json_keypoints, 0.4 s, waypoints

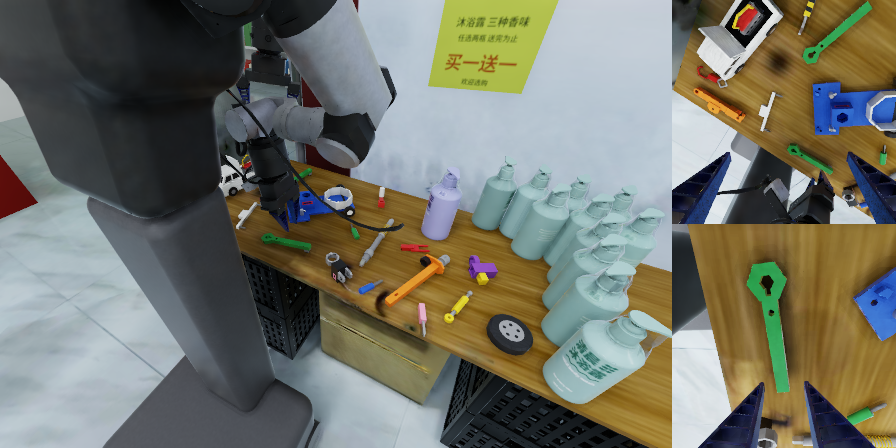R 209 -69 79, -2 -12 -99, 100 -1 -2, 37. L 395 104 293, -11 10 -99, 53 -84 -14, 103. Camera -279 -440 585, 69 33 -64, 44 -90 1
{"right": {"points": [211.2, -54.6, 197.9, 180.4, -68.7, 79.3, 237.5, -69.1, 78.2]}, "left": {"points": [408.0, 91.6, 411.7, 427.4, 52.1, 284.2, 362.3, 155.4, 301.9]}}

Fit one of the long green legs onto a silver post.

{"right": {"points": [196.9, -37.7, 184.2, 167.0, -54.8, 65.7, 224.6, -49.8, 64.5]}, "left": {"points": [408.0, 91.5, 411.6, 427.6, 52.0, 284.1, 362.4, 155.3, 301.8]}}
